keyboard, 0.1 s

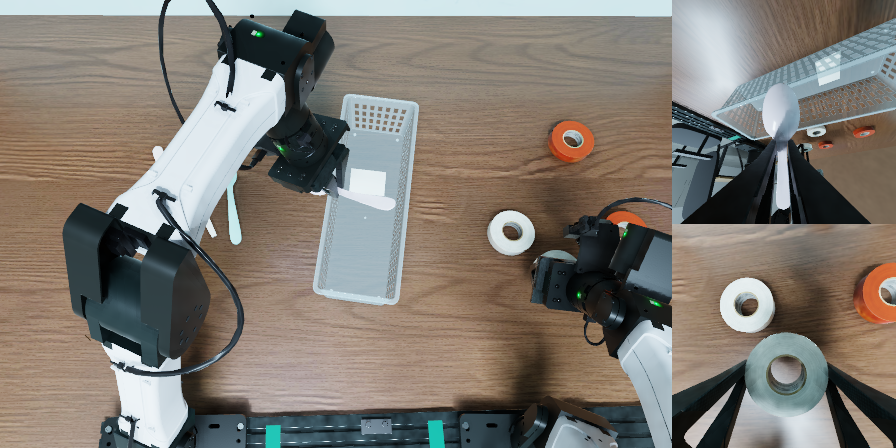R 340 738 183, 1 88 47, 99 4 -11, 73. L -2 623 277, 38 91 -19, 50 -3 86, 13. Camera 792, 0 94 34, 100 0 0

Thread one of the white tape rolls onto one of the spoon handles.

R> a21 r14 w3 i4 q5 j2 x23 L> a3 f2 k1 q2 x13
